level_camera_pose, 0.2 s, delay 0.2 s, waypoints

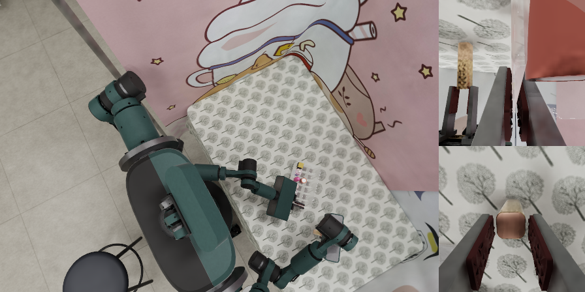R 398 1075 -109, 10 99 -2, -20 0 -98, 23. L 322 1086 -3, 80 53 -26, 31 0 95, 2. Camera 1160, 0 98 22, 100 0 0
R599769223510599498480500402023 L581772249580553474531500595002

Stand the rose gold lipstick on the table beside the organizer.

R599769223510599498479500402038 L581772250580554474531500595000
